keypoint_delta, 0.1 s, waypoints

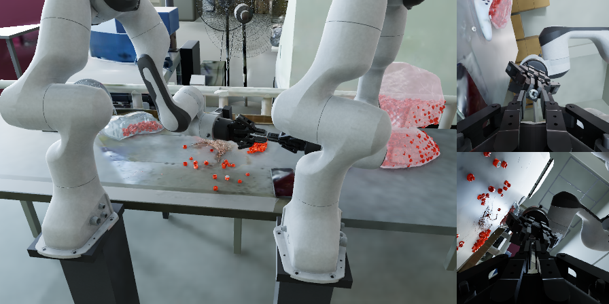R 147 517 988, -92 0 38, -22 -82 -53, 5. L 107 518 1000, 93 0 -38, -7 -98 -16, 21. Camera 666, 0 50 87, 100 0 0

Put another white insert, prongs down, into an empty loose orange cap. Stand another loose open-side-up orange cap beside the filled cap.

R496500502499497494501505500 L500500500500506501499497500
